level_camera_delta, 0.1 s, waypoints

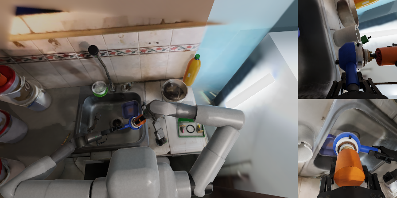R -62 862 295, -34 93 12, -76 -19 -62, 57. L -188 964 282, 88 26 40, 34 -93 -12, 24. Camera 1238, -2 89 45, 100 2 0

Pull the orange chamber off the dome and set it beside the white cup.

R505480500499501501459 L500500499500500500476
